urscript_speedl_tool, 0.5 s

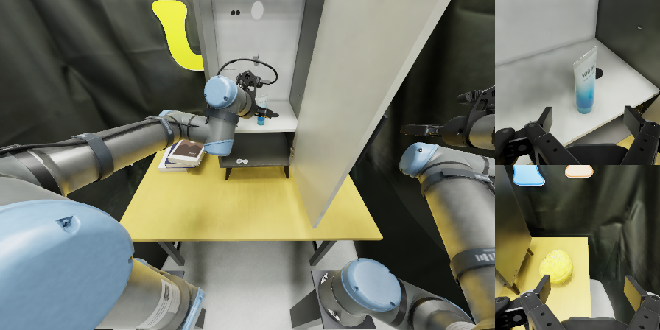R 541 325 489, 0 52 85, 100 1 0, 88. L 37 357 653, 34 58 74, 91 0 -42, 88. Camera 759, 0 71 71, 100 0 0

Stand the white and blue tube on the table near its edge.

speedl(in_tool([0.000, 0.000, 0.000, 0.00, 0.00, 0.00]), a=5) # right
rq_move(0) # right
speedl(in_tool([-0.004, -0.001, 0.108, -0.01, 0.01, -0.01]), a=5) # left
rq_move(0) # left
